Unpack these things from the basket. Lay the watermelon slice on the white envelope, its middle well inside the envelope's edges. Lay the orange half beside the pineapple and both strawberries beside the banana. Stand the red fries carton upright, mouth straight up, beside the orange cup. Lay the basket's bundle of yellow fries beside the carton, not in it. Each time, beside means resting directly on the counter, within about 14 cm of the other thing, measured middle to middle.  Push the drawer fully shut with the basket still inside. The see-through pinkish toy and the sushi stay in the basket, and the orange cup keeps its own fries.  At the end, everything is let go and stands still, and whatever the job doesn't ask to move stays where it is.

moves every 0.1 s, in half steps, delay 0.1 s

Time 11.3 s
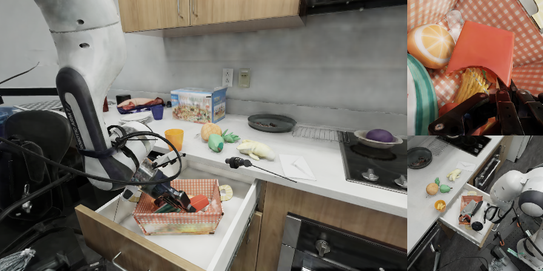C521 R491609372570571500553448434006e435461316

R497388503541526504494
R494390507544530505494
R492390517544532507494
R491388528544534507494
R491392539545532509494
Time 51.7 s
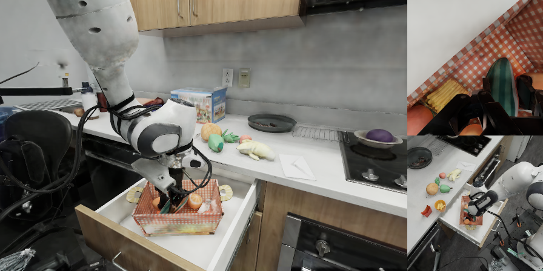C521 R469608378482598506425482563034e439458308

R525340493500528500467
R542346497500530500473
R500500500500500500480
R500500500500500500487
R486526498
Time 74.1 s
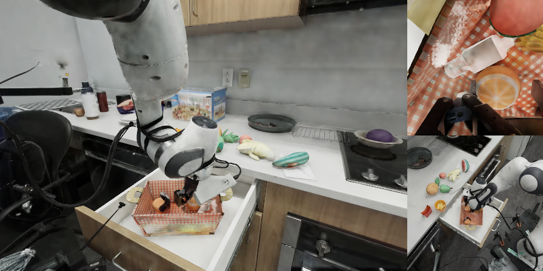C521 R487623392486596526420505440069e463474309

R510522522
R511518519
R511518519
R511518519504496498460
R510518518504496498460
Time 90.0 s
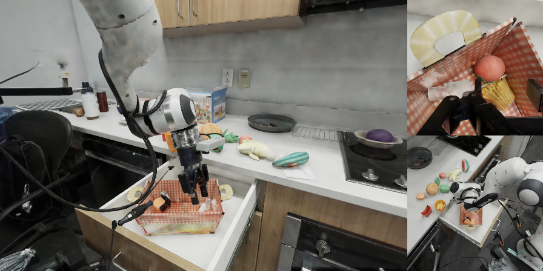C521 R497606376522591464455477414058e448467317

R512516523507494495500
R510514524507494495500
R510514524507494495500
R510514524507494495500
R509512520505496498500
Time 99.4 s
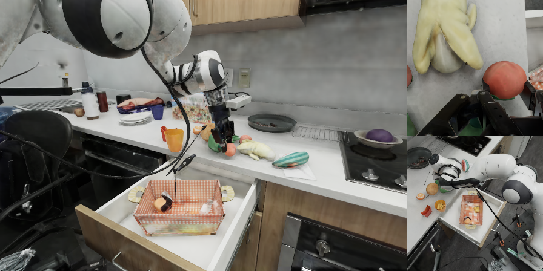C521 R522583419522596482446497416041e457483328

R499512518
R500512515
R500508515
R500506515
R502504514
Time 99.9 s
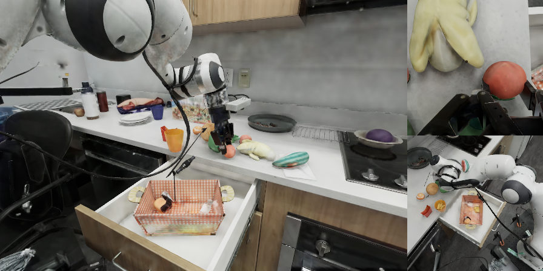C521 R522584419521596482446496416041e457483329

R502502514
R502502514501498502519
R500502511499498503519
R499502507500498504519
R498500501500498504513
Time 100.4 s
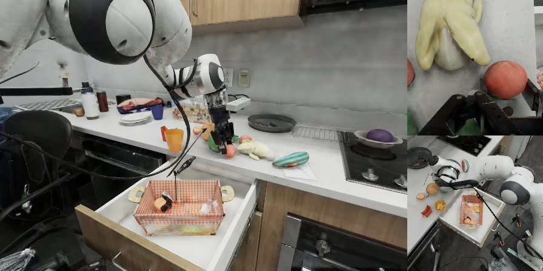C521 R522585422522596483447497415058e457485330

R497498497
R498498495
R496498495
R495498493
R498498495
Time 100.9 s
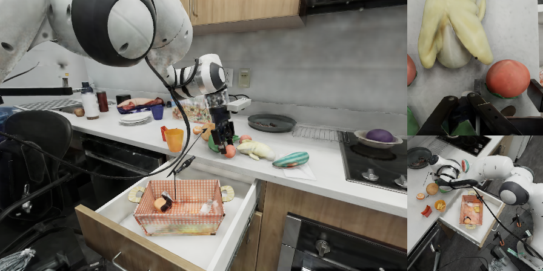C521 R522585422520596483447496415060e457485330

R498498496
R498498496
hold
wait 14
R496474500
R493450503
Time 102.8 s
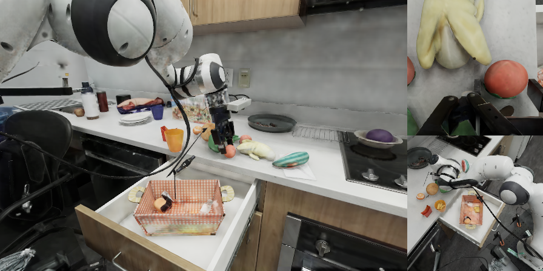C521 R522584421520596483447496415060e456484330

R478426490504512500528
R465414476507522501528
R452436451512534501526
R443464429513544501516
R452488436511536500507
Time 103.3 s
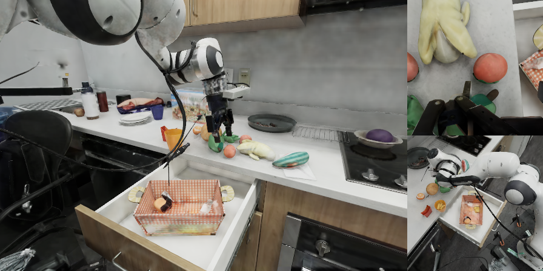C521 R515571416516598484435498424088e453475324

R451510434511532500500
R448522431511530500500
R444526426511530500500
R445530419513532499500
R447532419513532499500
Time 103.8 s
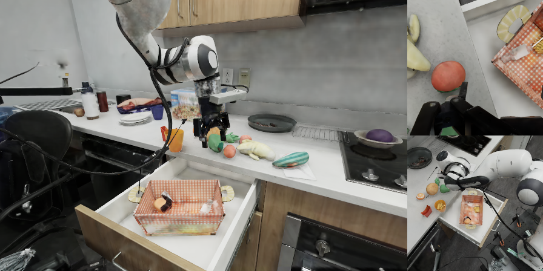C521 R506576404511598486423499437088e447465315

R449532418513532499500
R451538419512530497500
R456542421512530497500
R457544423512528497500
R463548425511530500500
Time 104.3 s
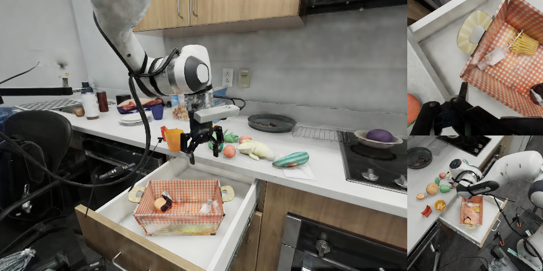C521 R498583390507599488414500449088e442459308

R466550428511534500500
R473550433511534500500
R479556442513534499500
R484558453513532499500
R488554462511530500500
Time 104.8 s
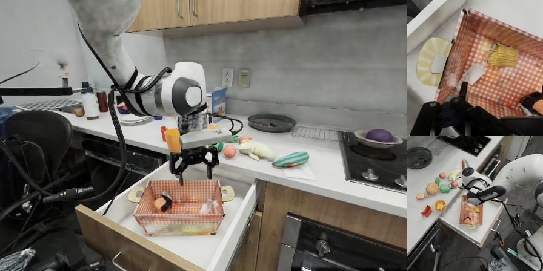C521 R491596376503600491405500468088e439457304

R491544474508526499500
R498538490508520499500
R503534501507516497500
R507534510507514497500
R507532512505512498500
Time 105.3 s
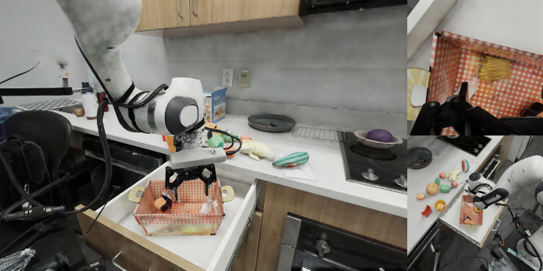C521 R489602371501600493402500478088e440457304

R510532513505508498500
R511530515505506498500
R511530515505506498500
R511530515505506498500
R511526515503506497500
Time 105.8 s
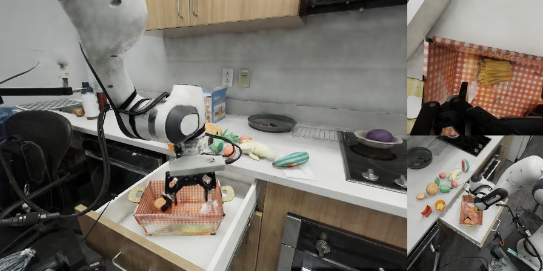C521 R489606371499600494402498482088e443458305

R511520515503504497500
R514514516503502497500
R514510518504502494500
R514508518504502494500
R514508518504502494500
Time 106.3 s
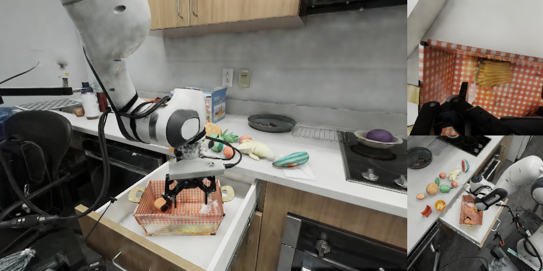C521 R489607371500600495401499484088e444459306

R511508515
R509508511
R508504508
R507502506
R506498504
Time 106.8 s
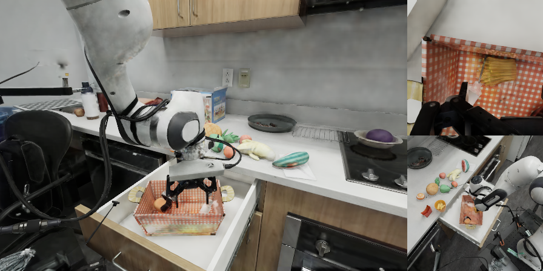C521 R490608372501600496401501484088e444460306

R503498503
hold
hold
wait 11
R497518497498496501500
R495536498501494502500
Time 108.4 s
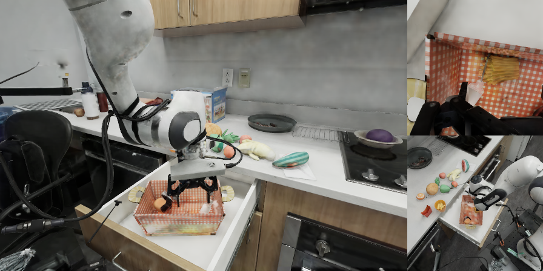C521 R490609372502600496401501483088e446461307

R495552498501494502500
R498562501
R502564505
R506560508
R507542512
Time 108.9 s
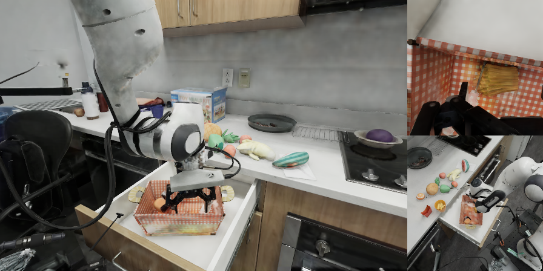C521 R489618371500600494402499481088e449464310

R510532513
R510526513
R509526511
R509526511
R509522511
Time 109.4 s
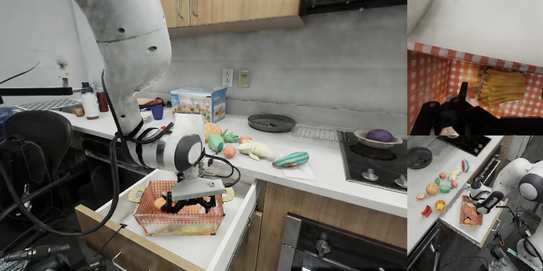C521 R489624371500600494402499481088e453468313

R509520511
R509520511
R507516512
R507514512
R507512512
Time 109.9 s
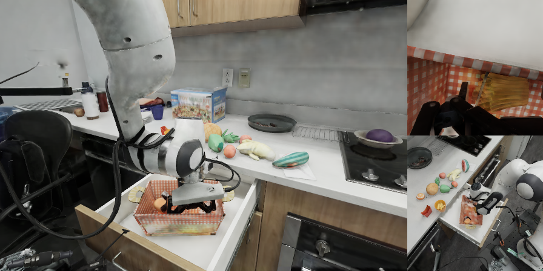C521 R489626371500600494402499481088e454470314

R508512509
R508512509
R507510510
R507508510
R507506510
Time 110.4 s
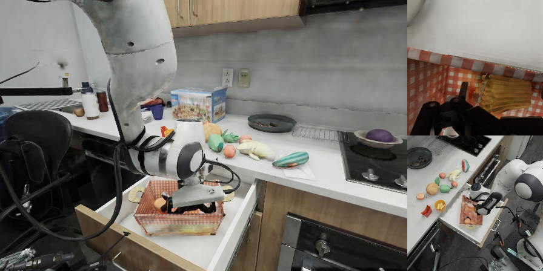C521 R489628371500600494402499481088e455470315

R508504509
R508502509504502498460
R506502508504500498460
R504502505502500499460
R502502504502500499460
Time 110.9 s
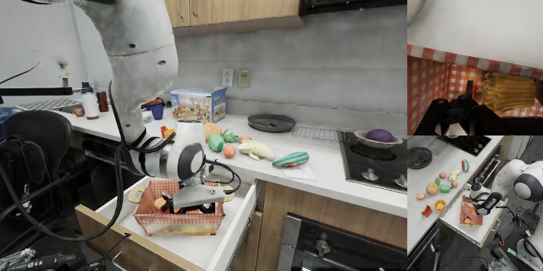C521 R490628372501600496402500481067e455471315

R500500500500500500460
R497502499500500500460
R497502499500500500460
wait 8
R497482499
R497462499
R497442499
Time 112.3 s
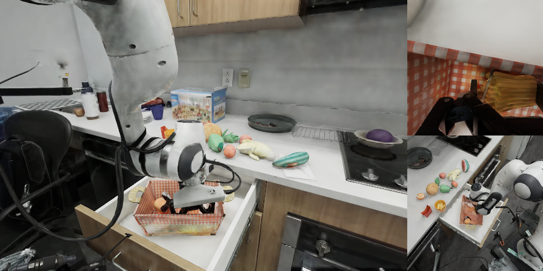C521 R490628372501600496402501481067e454470314

R499424498500504500490
R497392499500516500490
R496366495501530502490
R492342506501540502490
R489330516501544502490
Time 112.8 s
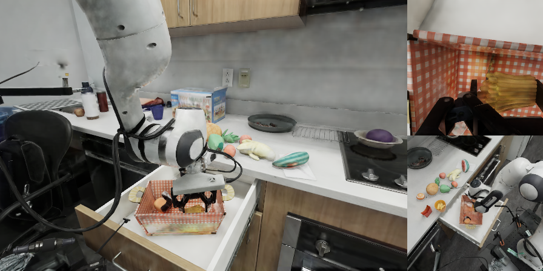C521 R492615376502600499400502492067e449465311

R486330532501542502490
R484338548501540502490
R489352568502534504490
R489364584502530505490
R489378599501526506490
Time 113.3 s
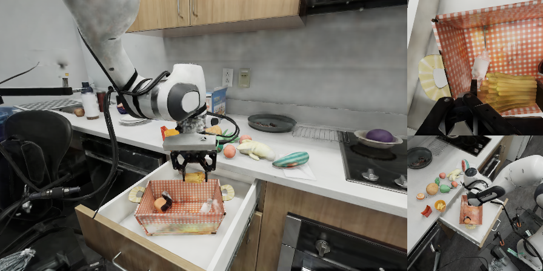C521 R492588388504600501401504515067e438457306

R489386610500524509490
R486394618500522509490
R486404626500522511490
R484422618500518511490
R483436610500516511490
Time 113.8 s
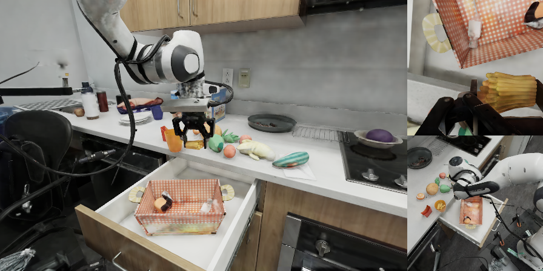C521 R492570408505600503404504529067e437458309

R485446600500514511490
R489460570498510510490
R487462569497510508490
R486458572497510508490
R482452582498510505490
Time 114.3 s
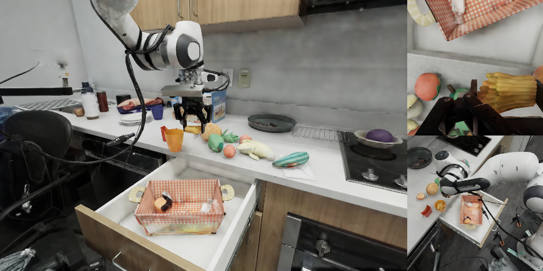C521 R490564423503600504407501537067e440463316

R484458564498508505490
R481462567498508505490
R479462572496510506490
R476460585495510504490
R481466567497508503490
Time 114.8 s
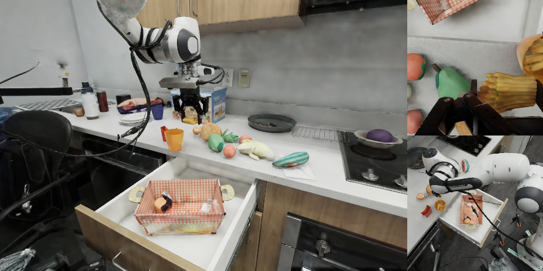C521 R486559438503600505410500544067e442469325

R479470571498508505490
R478472573498510505490
R475470583498512505490
R481472565497510503490
R478482569497512503490
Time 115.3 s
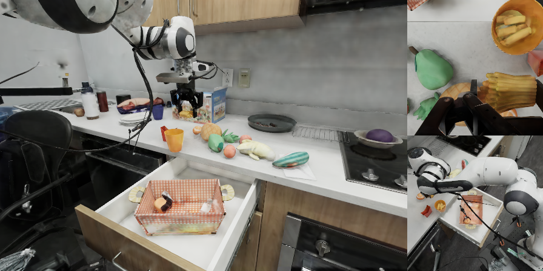C521 R482557450502600505413499550067e443477334

R478492573498518505490
R473496584500520504490
R481494565500516504490
R484514557500518504490
R487530554501522506490
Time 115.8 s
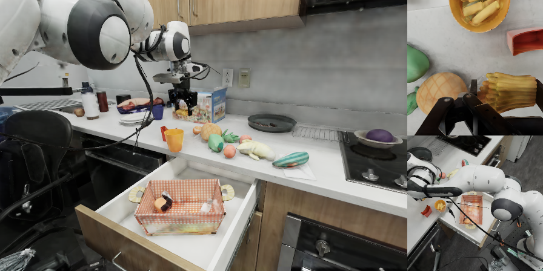C521 R476561464503600506420499561067e441491345

R488542553502526505490
R490558542502526505490
R493568529502526505490
R497544519502518505490
R503536512503510503490
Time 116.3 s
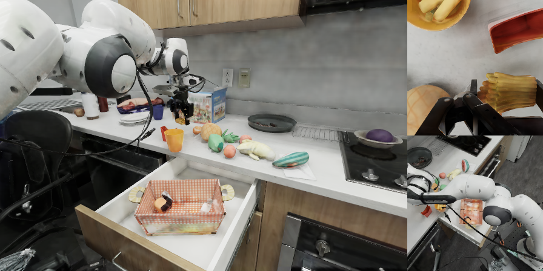C521 R474575470502600506430497572067e440501350

R505528507503504503490
R503528503
R500528500
R498526496
R499510494
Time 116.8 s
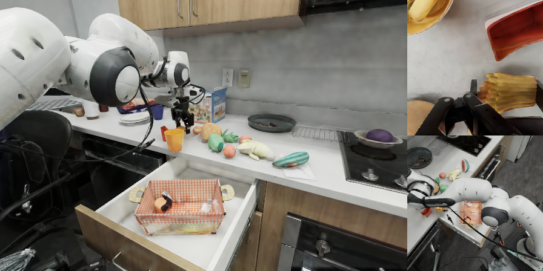C521 R475585471502600507432496573067e441505352

R499502494
R501498493
R501498493
R501494493
R502494495
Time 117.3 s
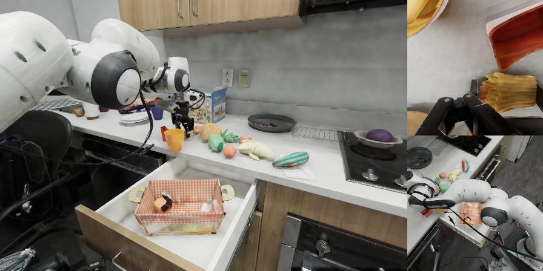C521 R474589471502600507432496573067e441506352

R502496495
R502492495
R502492495
R502492495
R501494493
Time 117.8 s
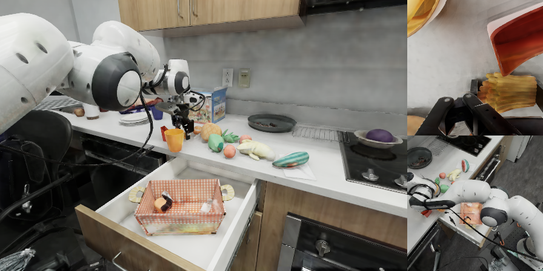C521 R475590471502600508432496573067e441507352

R501494493
R501494493
R501494493
R501494493499500503514
R501494493499500503513
R501494493499500503513
R501492493499500503507
R500490496
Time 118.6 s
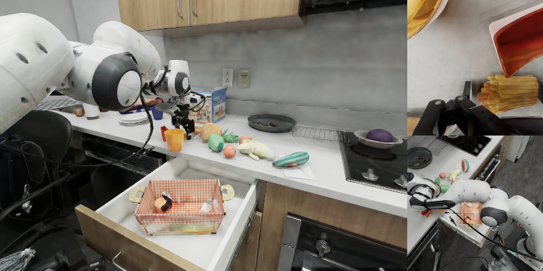C521 R475591471502600507432496573080e441507352

R497488499
R495488498
R493488499
R493490499
R493494499
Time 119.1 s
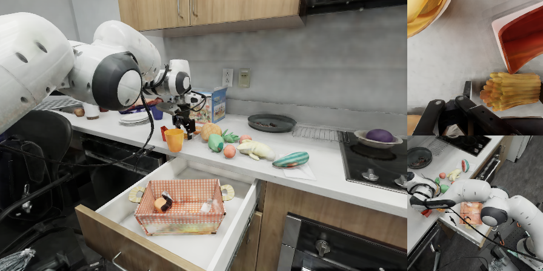C521 R476589471502600508432496573080e441507352

R492498497
R494500496
R494502496
R496500495
hold
